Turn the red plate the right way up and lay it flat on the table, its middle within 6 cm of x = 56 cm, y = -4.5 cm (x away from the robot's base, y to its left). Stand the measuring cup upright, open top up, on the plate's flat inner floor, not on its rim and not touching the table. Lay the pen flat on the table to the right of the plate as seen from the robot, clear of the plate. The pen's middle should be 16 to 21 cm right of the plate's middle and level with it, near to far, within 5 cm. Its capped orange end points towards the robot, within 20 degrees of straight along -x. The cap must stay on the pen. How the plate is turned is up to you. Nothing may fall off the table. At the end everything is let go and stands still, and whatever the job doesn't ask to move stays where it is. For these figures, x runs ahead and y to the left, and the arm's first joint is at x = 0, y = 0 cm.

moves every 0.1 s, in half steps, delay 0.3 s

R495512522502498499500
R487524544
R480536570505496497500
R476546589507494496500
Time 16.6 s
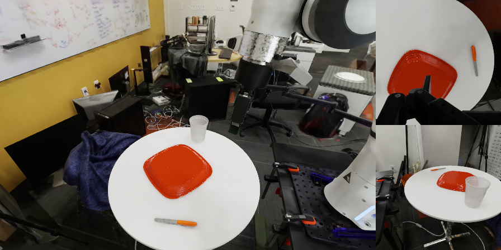C536 R533571345486599493463488408087e656475332

R472548594507494496500
R468546594506492494500
R463544595507492493500
R461544596508490495500
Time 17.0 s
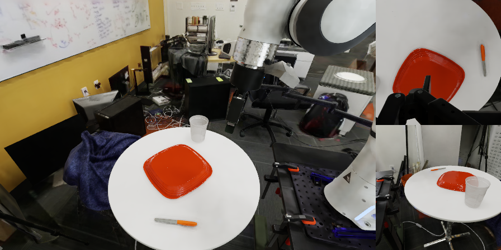C536 R532577355488599495463491407087e651474334

R461546596510490494500
R461546596510490494500
R463546595507490493500
R461546596507492493500
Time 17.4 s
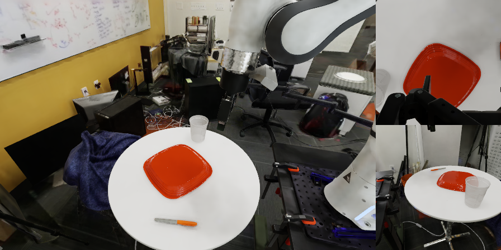C536 R529584367491600497466494406087e641473337

R463546597508492495500
R463546597508492495500
R463548597508490495500
R463548597508490495500
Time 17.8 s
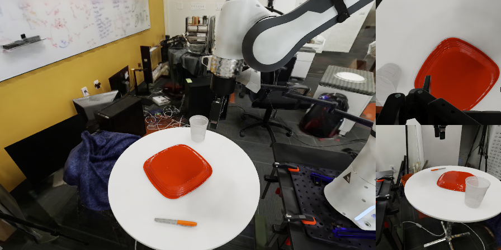C536 R526590378494600500468498405087e631474341

R463548597508492495500
R464552596508492495500
R464554596508492495500
R466556595507492496500
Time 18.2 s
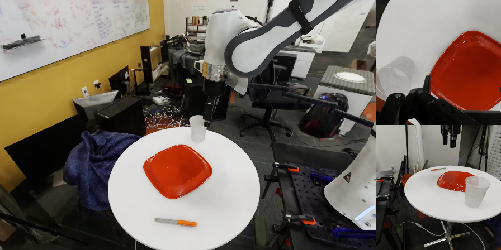C536 R522597390497600502471501404087e620476345

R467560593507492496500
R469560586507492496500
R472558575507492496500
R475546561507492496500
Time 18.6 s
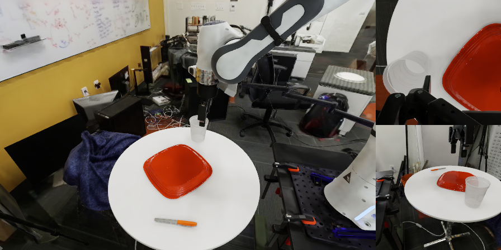C536 R519605402499600505473504404087e610480350

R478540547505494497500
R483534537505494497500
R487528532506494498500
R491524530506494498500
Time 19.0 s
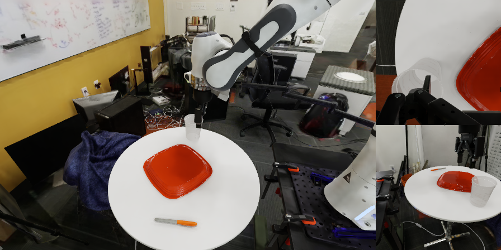C536 R516613411501600507475507403087e602485355

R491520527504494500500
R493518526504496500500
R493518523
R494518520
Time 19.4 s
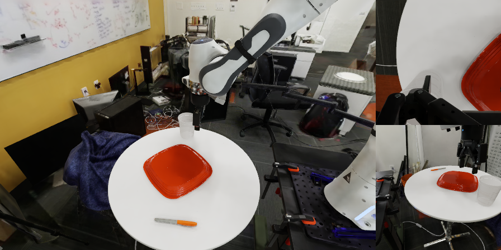C536 R515618413502600508476508403087e598487357

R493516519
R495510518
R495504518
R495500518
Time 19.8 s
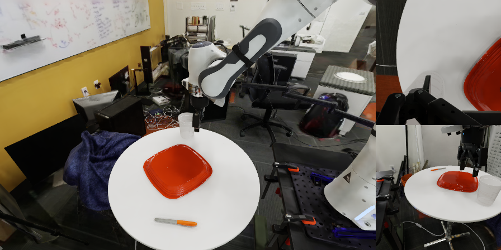C536 R515621414503600508476509403087e597489357

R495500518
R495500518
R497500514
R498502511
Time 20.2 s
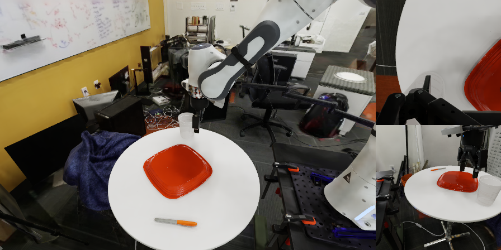C536 R515622415502600509477509403087e596489358

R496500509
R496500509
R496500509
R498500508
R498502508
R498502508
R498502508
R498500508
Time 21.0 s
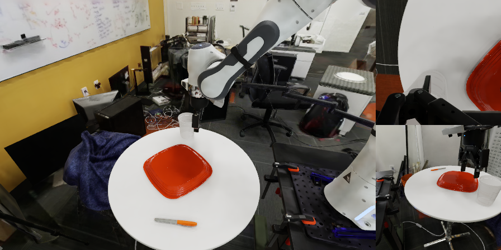C536 R515622415502600509477509403087e596489358

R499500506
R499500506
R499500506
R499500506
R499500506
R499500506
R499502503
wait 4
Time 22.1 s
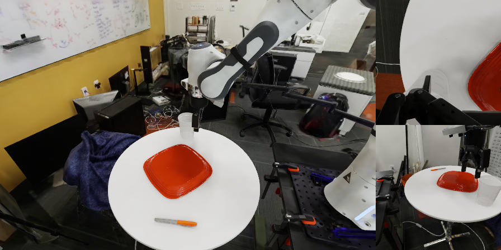C536 R514622416502600510478510403087e596489358

hold
R498476497500498500468
R497452492500498500468
R492440465497498499471
R491432434494498499481
R497438421493498497491
R495452403493500497500
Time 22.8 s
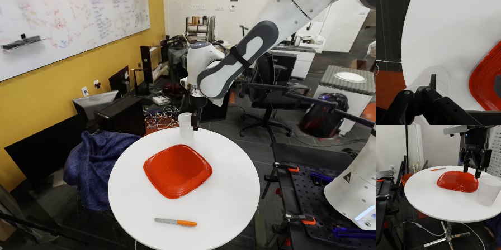C536 R513620417501599511478511403070e596489358

R499468394495502496500
R501482386495504496500
R509488406495504496500
R510494408495504496500
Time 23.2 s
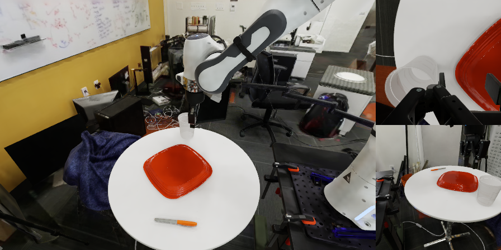C536 R508613408500600510482509402055e598487355

R510498408495504496500
R506502399495504496500
R509498414495504496500
R506504413496504498500
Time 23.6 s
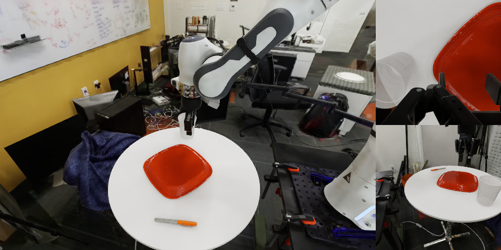C536 R505614396500600508483508402055e598486351

R505508411496504498500
R501514402
R502512418
R498518418
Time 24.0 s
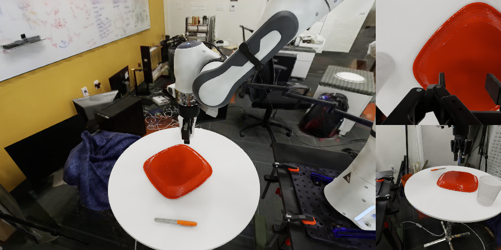C536 R503615386500600507484507402055e597486349

R495524418497504499500
R490532409
R493526426
R493528422498504501500
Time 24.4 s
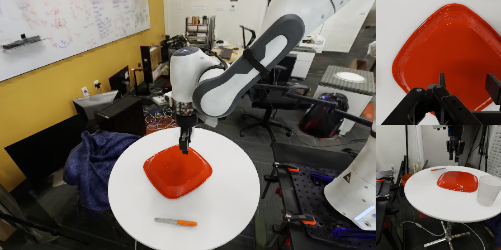C536 R502617374501600506484506401055e596486346

R491528418
R488530410497504502500
R493524426
R492524424
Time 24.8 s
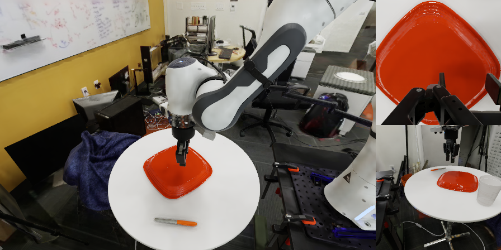C536 R499621363501600505485505401055e594487344

R490524421497504499500
R485528410
R486522426
R484526423
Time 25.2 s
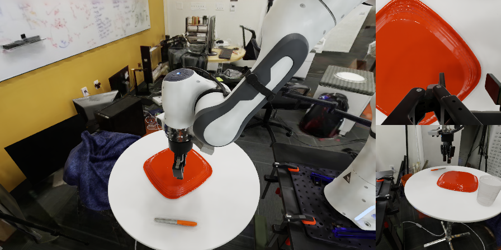C536 R497625352500600504486504401055e591489342

R481530422497504499500
R480534413
R484528430
R484538430
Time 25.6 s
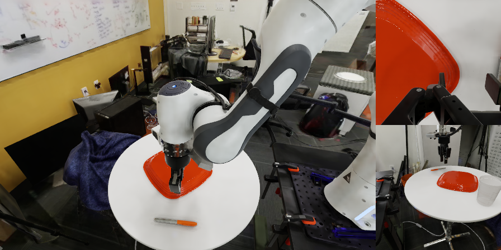C536 R495629341500600503487503401055e588491339

R485542436497504499500
R485546439
R487542446
R491540460
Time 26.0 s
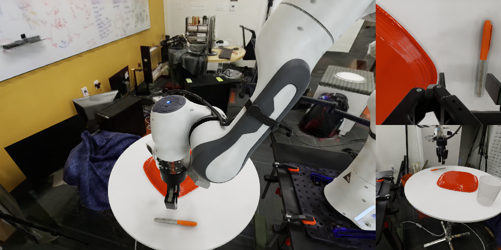C536 R493633331500600502487502401055e584494336

R493536471
R495534482
R498528485
R499524487
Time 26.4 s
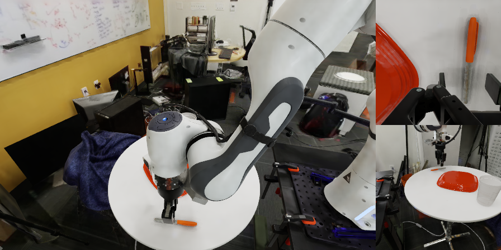C536 R491640325501600501488501401055e580498334

R499522487
R499520487
R500520488
R500518488
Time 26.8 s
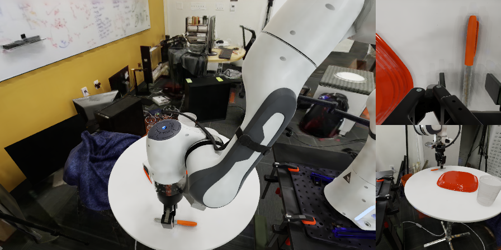C536 R491645324501600501488501401055e578501334

R501512490
R501506490
R501502490
R501500490
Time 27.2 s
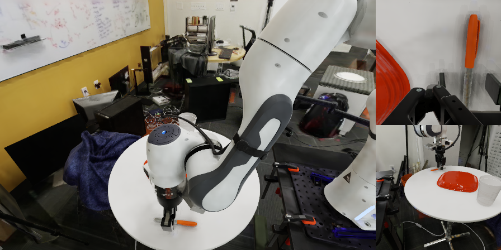C536 R491647323501600500488500401055e576503334

R502498492
R503500493
hold
hold
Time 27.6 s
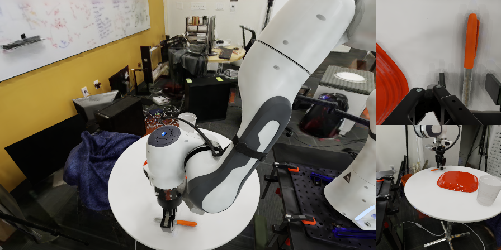C536 R491647322501600500487500401055e576503333

hold
hold
hold
hold
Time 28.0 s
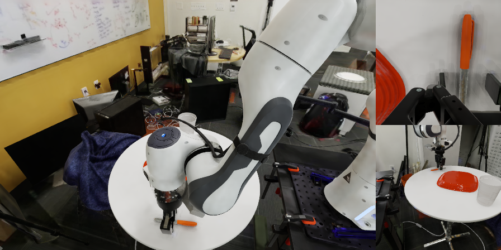C536 R491647322501600500486500401055e576503333

hold
hold
hold
hold
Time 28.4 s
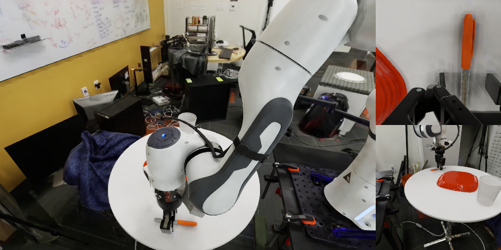C536 R491648322501600501486501401055e576503333

R503502501498502501460
R506506501498504501460
R507508503498506501460
R507508503498506501460
R506506501498504501467
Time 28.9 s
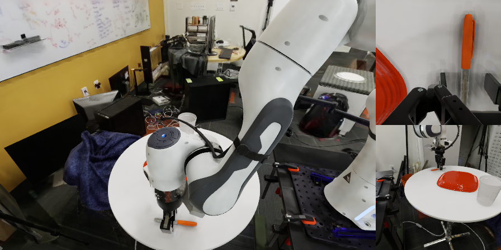C536 R491648322501600501485501401048e576503333

R506506501498504501477
R507506500498504501486
R507506500498502501490
R508488505498502501490
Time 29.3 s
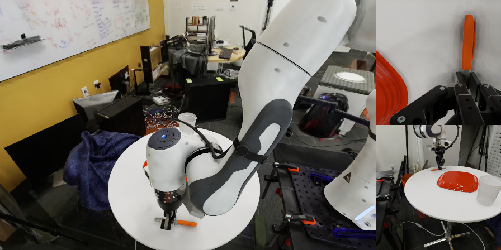C536 R491648322501600501483501401009e576503333

R509472506498502501490
R512442511
R514414515
R518422513
R524438508
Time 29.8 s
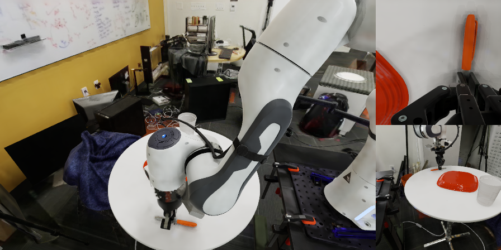C536 R490647323500600501482501402009e577502333

R528462503
R530480502497500495490
R527486502497500495490
R524486501497500495490
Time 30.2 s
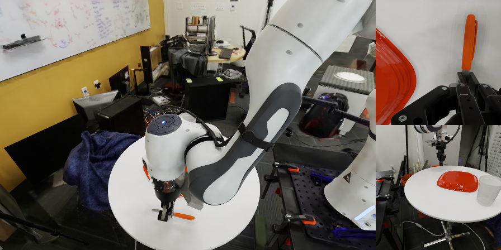C536 R489640324498600502482501402009e579499333

R520484502
R520484502
R520484502
R520484502
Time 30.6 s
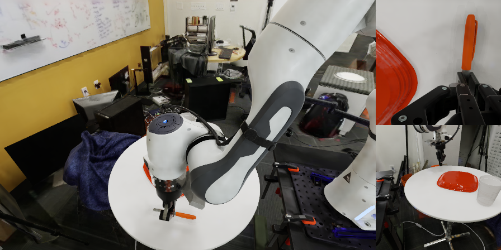C536 R490639324498600502482502402009e580498333

R520484502
R520484502
R517484501
R513486499
R510490496
R506496494
R505498492
R503500493
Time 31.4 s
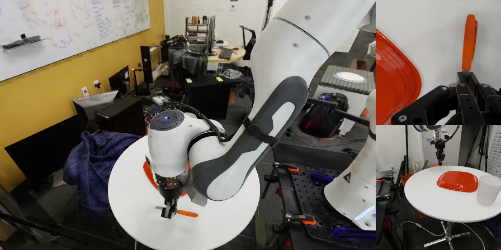C536 R492638325500600502481502402009e581497333

R503500493
R501500494
R501498494
R501498494
R500498493
R500498493
R500498493
R501498494
R512496519
R522496545
R531494571
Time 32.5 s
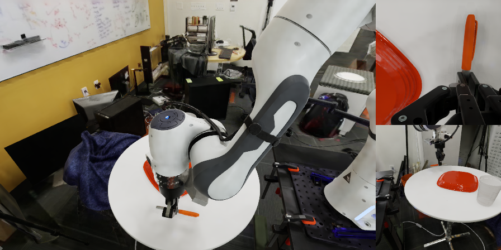C536 R492638325500600502481502402009e582496334

R535492584
R537490588
R526490564
R525490562
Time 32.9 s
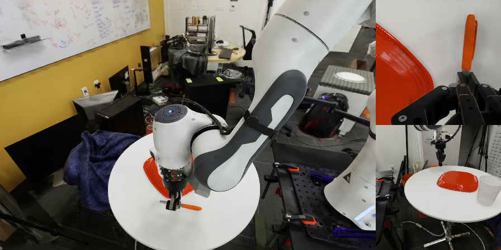C536 R496637334502600501481502402009e584495337

R525490565499500506490
R527492575
R521494563499500506490
R520492565500500507490
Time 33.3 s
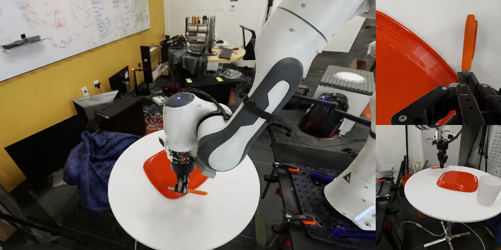C536 R501636345503600501481501402009e587492341

R521490570500500507490
R523490578500500507490
R519490564500500507490
R520490568500500507490
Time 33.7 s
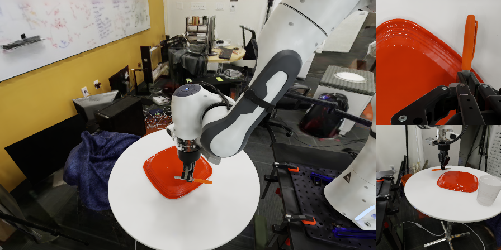C536 R505635354503600501480501402009e589491344

R521490570500498507490
R525490579500498507490
R516492566500498507490
R517494567500500507490
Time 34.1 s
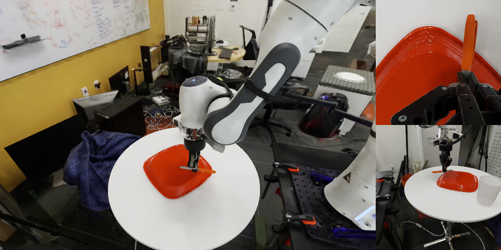C536 R511634367503600500479501402009e593489348

R517494572500500507490
R521496581502500506490
R514496567502498506490
R516498570502498506490
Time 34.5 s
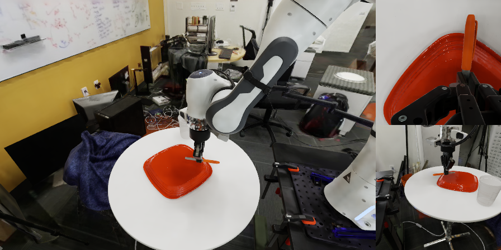C536 R515633376503600500479500402009e595488351

R517500572502498506490
R521502581502500506490
R515502569503500508490
R515510571503500508490
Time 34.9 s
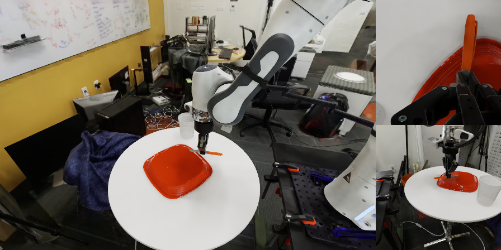C536 R520633388503600500479500402009e597488354

R514516574503498508490
R518524584502498506490
R509524570502498506490
R504540566502500506490
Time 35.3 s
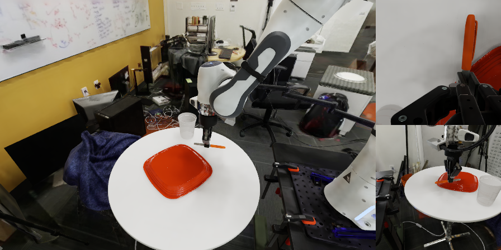C536 R524633397503600500478500402009e598488357

R495550555503500505490
R490556551503498505490
R485552547503498505490
R480550539503498505490
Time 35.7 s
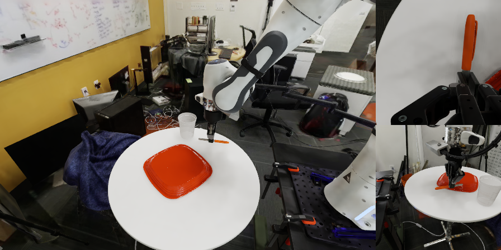C536 R530635407503600499477499403009e598489361

R477546531503498505490
R475544523503498505490
R473540522503498505490
R472538520503498505490
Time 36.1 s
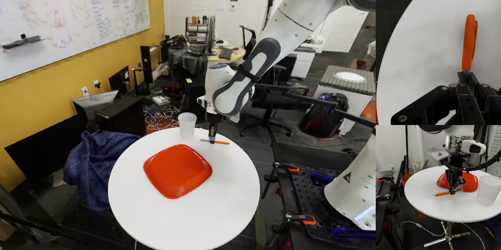C536 R532640410503600499477499403009e596491364

R474532519504498507490
R474532519504498507490
R476532518503498505490
R476532518503498505490
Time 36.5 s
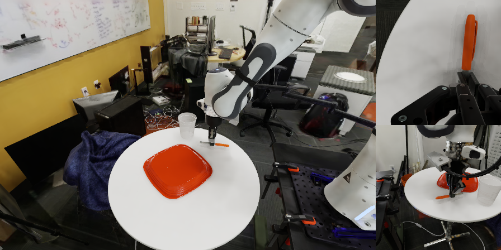C536 R532644411503600499477500403009e594493366

R476526518503498505490
R474522519503500505490
R474520519503500505490
R476518518503498505490
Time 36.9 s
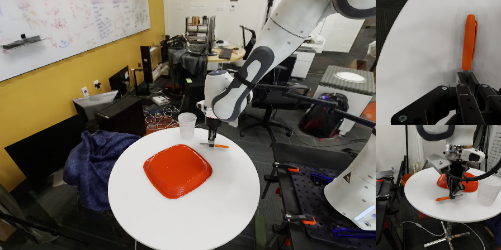C536 R532646411503600499478500403009e593494366

R476518518503498505490
R477518517503498505490
R477516517503498505490
R477516517503498505490
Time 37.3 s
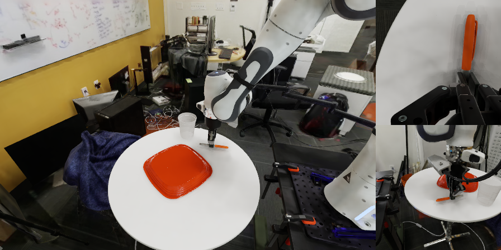C536 R531646411503600499477500403009e593495367

R477516517503498505490
R477516517503498505490
R477516517503498505490
R481516515
R486514511
R492508505
R497502502
R500500500
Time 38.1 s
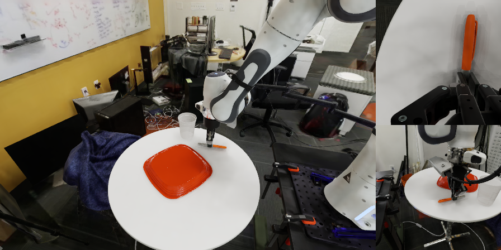C536 R529648412501600500478500402009e592496367

hold
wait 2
R500498500500500500540
R500498500500500500540
R500484500500500500540
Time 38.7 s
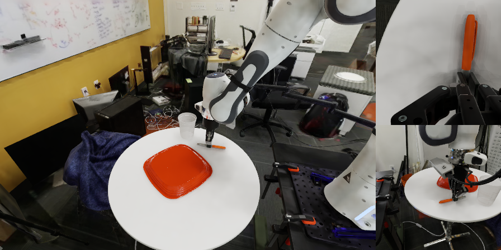C536 R529648413501600500478500402009e591497368

R502470499500500500540
R499442498500508500540
R498416497499516498540
R478394483499528498540
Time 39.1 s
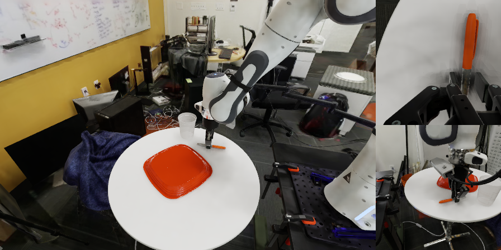C536 R528648413500600501478501402038e591496367

R459380469498538497530
R442394454498538497521
R434416445497536495512
R436438444498532494500
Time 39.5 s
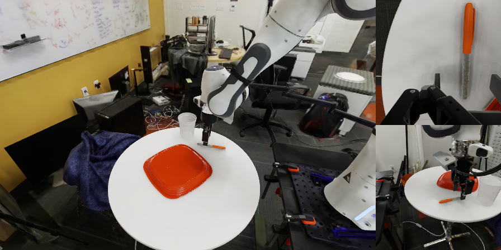C536 R524640415499600501471501404070e593494366

R434458449497530492500
R433470455497530492500
R428480461497528492500
R422494467498528494500
